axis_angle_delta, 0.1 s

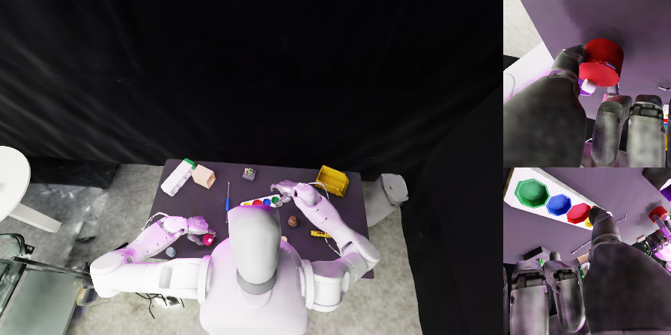R 441 -94 118, -8 30 -95, -97 -26 0, 70, tips -53 -56 200, -52 -141 201, -25 -78 97, -4 -80 91, 14 -85 82. L 231 253 46, -20 -18 -96, 64 -77 1, 52, tips -47 73 195, -48 138 196, -22 83 95, -3 85 90, 15 90 78. Camera -93 -1 1357, 50 3 -87, 4 -100 -1

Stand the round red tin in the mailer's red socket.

right position: 0.0 0.0 0.0; rotation: -0.60 0.69 0.41 0.1; gripper: 7.4; thumb: 0.0 0.0 0.0; index: 0.0 0.0 0.0
left position: 5.4 -3.7 0.1; rotation: -0.25 -0.07 0.97 9.8; gripper: 3.6
